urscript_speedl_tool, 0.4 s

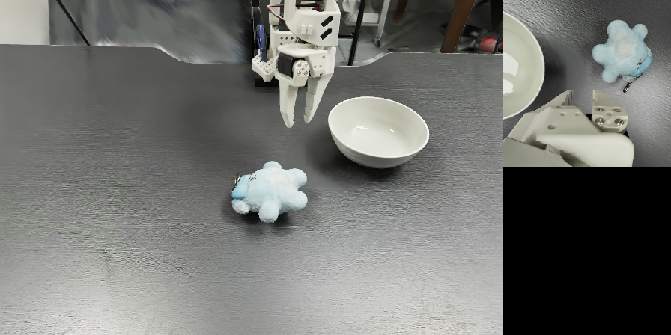R 62 331 451, 0 96 -26, -87 -13 -48, 21. Camera 416, 1 68 73, 100 -2 0

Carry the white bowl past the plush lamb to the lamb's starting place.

speedl(in_tool([-0.032, -0.072, -0.023, -0.01, 0.14, -0.70]), a=5)
rq_move(189)
